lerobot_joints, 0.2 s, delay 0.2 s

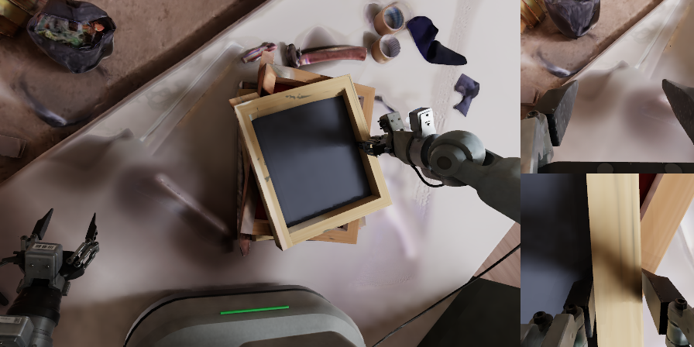R joints 12 30 -88 92 98 -31 17, 445 -330 147, 24 6 -97, 33 -94 3, 36. L joints 130 -64 -56 -124 -32 10 11, 260 360 264, 78 -11 -62, -13 -99 2, 70. Camera 294 198 940, 7 -28 -96, 0 -96 28
{"right_j1.pos": 12.0, "right_j2.pos": 29.5, "right_j3.pos": -88.4, "right_j4.pos": 92.2, "right_j5.pos": 98.0, "right_j6.pos": -31.1, "right_j7.pos": 17.3, "right_grip.pos": 36, "left_j1.pos": 130.4, "left_j2.pos": -63.5, "left_j3.pos": -56.4, "left_j4.pos": -124.0, "left_j5.pos": -31.5, "left_j6.pos": 10.4, "left_j7.pos": 11.3, "left_grip.pos": 69}

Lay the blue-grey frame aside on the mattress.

{"right_j1.pos": 13.6, "right_j2.pos": 27.9, "right_j3.pos": -88.1, "right_j4.pos": 93.3, "right_j5.pos": 98.2, "right_j6.pos": -32.5, "right_j7.pos": 15.6, "right_grip.pos": 0, "left_j1.pos": 130.4, "left_j2.pos": -63.5, "left_j3.pos": -56.4, "left_j4.pos": -124.0, "left_j5.pos": -31.5, "left_j6.pos": 10.4, "left_j7.pos": 11.3, "left_grip.pos": 69}
